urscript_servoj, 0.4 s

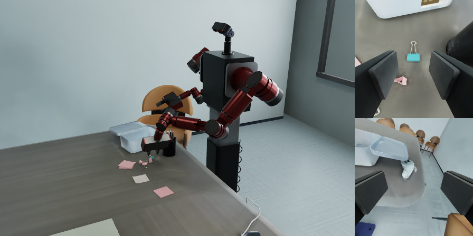R joints 51 -93 77 117 -50 -16 -155, 284 -429 139, 92 0 -38, 11 -96 27, 78. L joints -129 -95 146 -60 -54 60 45, 485 67 53, 2 -60 -80, -100 -4 0, 41. Camera 939 1740 890, -32 -88 -34, -94 34 0
servoj([0.8901, -1.6191, 1.3414, 2.0450, -0.8705, -0.2706, -2.6993]) # right
rq_move(2) # right
servoj([-2.2527, -1.6633, 2.5515, -1.0494, -0.9458, 1.0512, 0.7871]) # left
rq_move(120) # left

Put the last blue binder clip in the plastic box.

servoj([-2.2499, -1.6898, 2.5505, -0.9981, -0.9423, 1.0268, 0.8108]) # left
